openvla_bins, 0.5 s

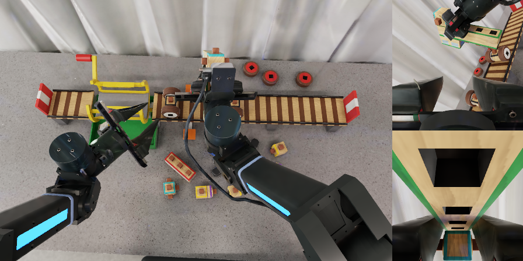R 36 -141 639, -7 -91 42, -99 3 -11, 31. L -103 -36 637, 66 -63 41, 44 77 46, 46. Camera 845, -1 -33 -94

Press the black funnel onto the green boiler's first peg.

112 127 150 92 103 183 1 135 143 133 103 139 88 142
